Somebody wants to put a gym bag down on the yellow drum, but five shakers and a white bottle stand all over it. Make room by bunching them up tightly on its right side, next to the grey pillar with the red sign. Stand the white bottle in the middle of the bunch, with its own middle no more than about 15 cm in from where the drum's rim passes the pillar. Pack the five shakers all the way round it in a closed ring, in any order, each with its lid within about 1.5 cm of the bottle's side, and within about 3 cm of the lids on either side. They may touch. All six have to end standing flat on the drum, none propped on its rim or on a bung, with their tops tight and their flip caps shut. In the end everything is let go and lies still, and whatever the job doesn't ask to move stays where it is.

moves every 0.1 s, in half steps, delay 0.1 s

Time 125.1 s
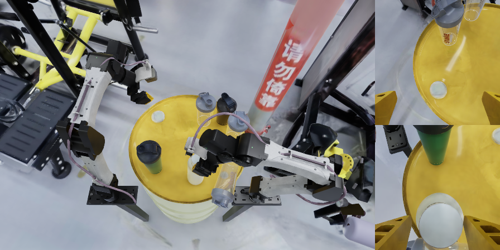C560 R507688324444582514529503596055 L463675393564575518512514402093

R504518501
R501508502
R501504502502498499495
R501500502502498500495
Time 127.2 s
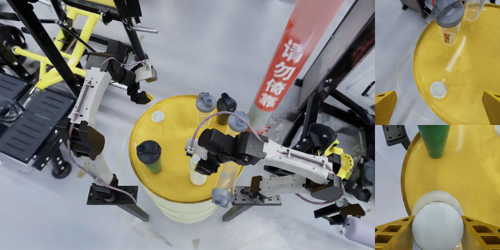C560 R509688324448584513528502596044 L463675393564575518512514402093

R494482501
R496490501
R498498500
hold
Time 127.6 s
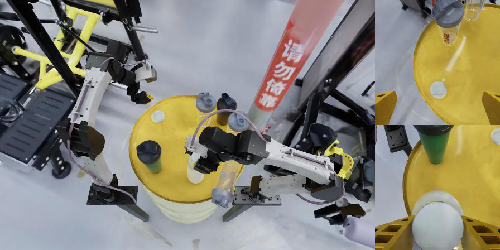C560 R508685324445583514528502596044 L463675393564575518512514402093

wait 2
R509500521
R517500541
R532500580
R543500601
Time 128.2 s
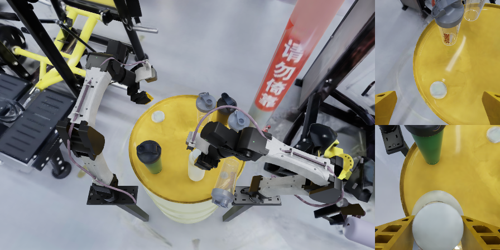C560 R509685329446583515532504595044 L463675393564575518512514402093

R547502610502490499500
R544500606502484500500
R542498603501480502500
R541496603501478504500
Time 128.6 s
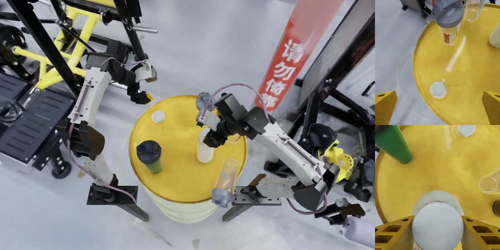C560 R519685351449584519539503592044 L463675393564575518512513402093

R541500601502478507500
R541506601502480507500
R540514588502480507500
R535518575501482506500
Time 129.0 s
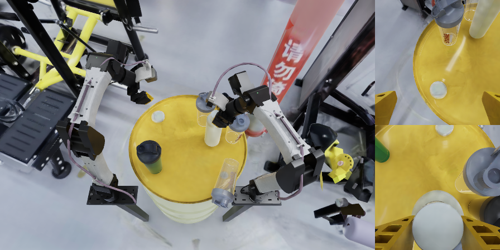C560 R529687372449584518538503592044 L463675393564575518512513402093

R523512549500484508500
R513504530500486508500
R502502509500488508500
R496506499500490510500
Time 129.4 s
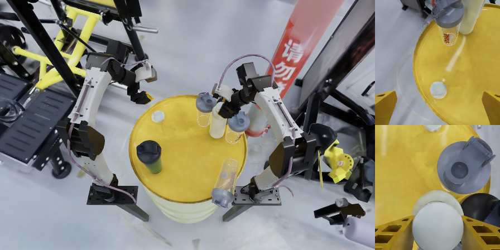C560 R534690382449584517535503594044 L463675393564575518512513402093

R491512494498492510500
R492516492498494508500
R495518488494494507500
R496520484492494506500
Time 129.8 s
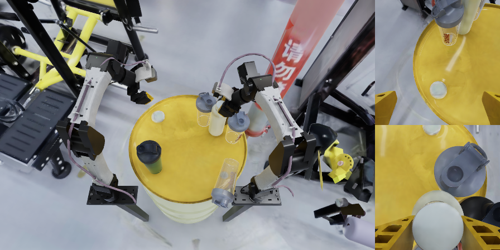C560 R534689383447583518533501594044 L463675393564575518512513402093

R496520484492496506500
R496520484490496506500
R496520483490496506500
R498518485492496506500
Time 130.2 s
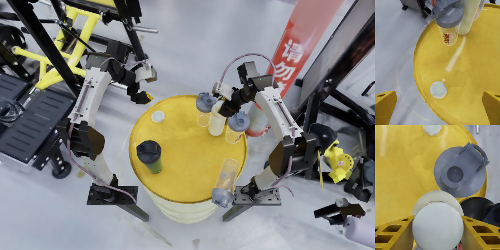C560 R534689383447583518532501595044 L463675393564575518512513402093

R497516487493496504500
R498508491
R497504495
R499504496
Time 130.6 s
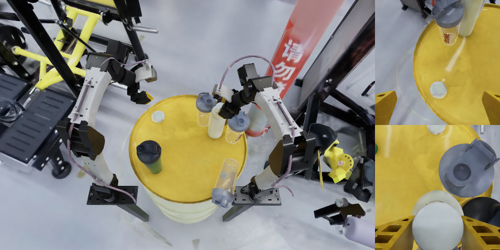C560 R534691382445582515531504595044 L463675393564575518512513402093

R499504496
R499504496
R499504496
R499504496
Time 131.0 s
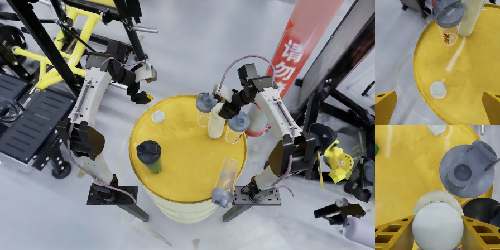C560 R533691382444582515530504595044 L463675393564575518512513402093

R501504496
R501502496
hold
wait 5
R500502498498502500537
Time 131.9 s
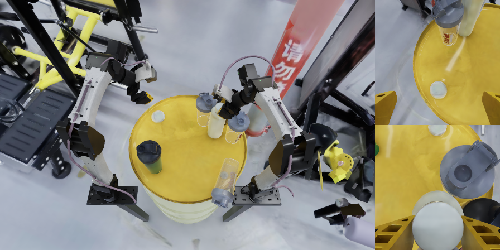C560 R533691382444582514530504595044 L463675393564575518512513402093

R500502500500502500537
R501498504502502499519
R501494506
R501494506
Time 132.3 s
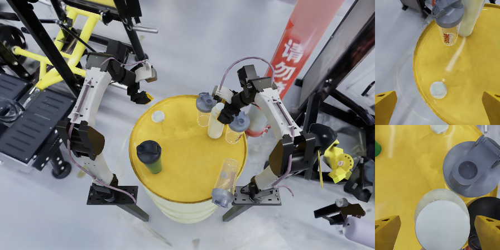C560 R533692381444582513531507595080 L463675393564575518512513402093

R502494507
R505466512508500500500
R508440516512500501500
R515412516508500500500
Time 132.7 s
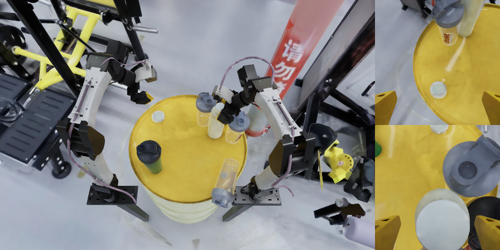C560 R533691381444582513531506595080 L463675393564575518512513402093

R523400516502500499500
R515414516
R500432516504494499500
R476458496504490501495
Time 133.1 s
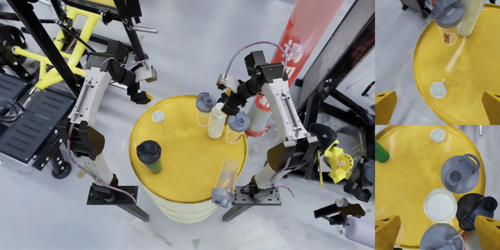C560 R536674380444582514532506594080 L463675393564575518512513402093

R460472480504486501495
R434490451504484501491
R418490432508482502492
R402500414504480501495
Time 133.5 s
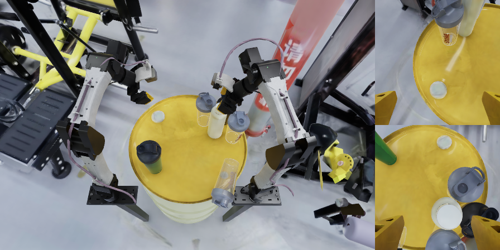C560 R528670376443581512525503597070 L463675393564575518512513402093

R393514408498482500500
R384530412493482494500
R383538415488484491500
R382530419492486492500
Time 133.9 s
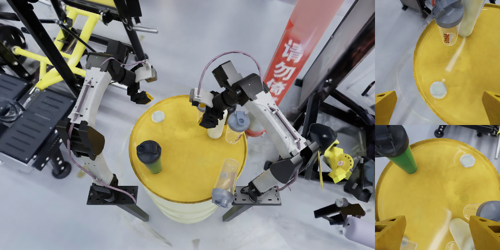C560 R508671360440580504508501600068 L463675393564575518512513402093

R381528423494486492500
R378530427494486490500
R375524430496486491500
R393510449499490496500
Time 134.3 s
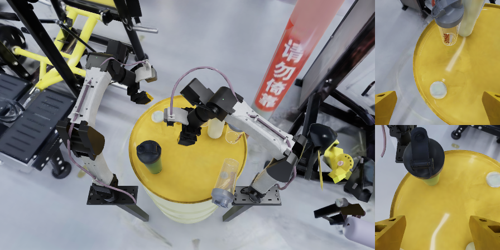C560 R487674343443582493493504600068 L463675393564575518512513402093

R415502462502494499500
R450500488
R471500501
R484500508
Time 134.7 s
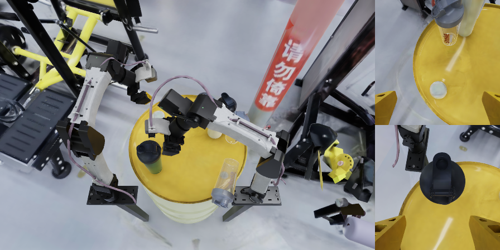C560 R476676336444582489488505599068 L463675393564575518512513402093

R485500509
R485500509
R484500508
R488500505
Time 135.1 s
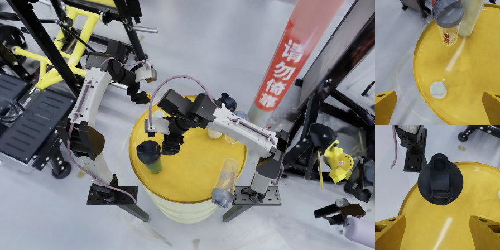C560 R475675337444582490489505599068 L463675393564575518512513402093

R493502502
hold
hold
hold
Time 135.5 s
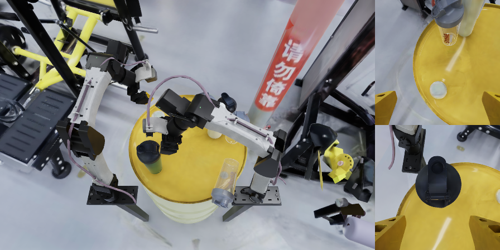C560 R474675337444583491489504599068 L463675393564575518512513402093

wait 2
R490518498
R480534497
R477562494
R480590491494498490500
